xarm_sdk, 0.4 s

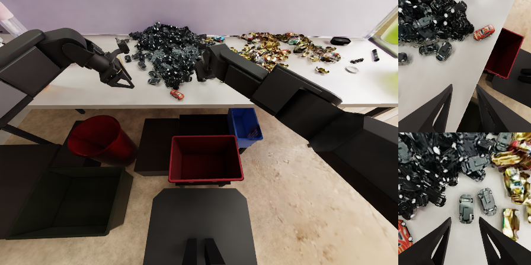R 728 -5 36, 46 19 -86, 37 -93 -1, 54. L 629 288 85, 22 -44 -87, -89 -45 0, 45. Base. Camera 217 27 424, 49 -2 -87, 0 -100 2
right.set_servo_cartesian([727.9, -4.9, 35.6, -179.5, -30.2, 21.7])
right.set_gripper_position(455)
left.set_servo_cartesian([628.6, 288.3, 85.1, -179.8, -29.3, -63.6])
left.set_gripper_position(380)
base.move(0.0, 0.0, 0.0)

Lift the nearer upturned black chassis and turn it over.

right.set_servo_cartesian([732.2, -5.5, 26.6, -179.7, -30.1, 21.6])
right.set_gripper_position(470)
left.set_servo_cartesian([628.5, 288.4, 85.0, -179.8, -29.2, -63.6])
left.set_gripper_position(384)
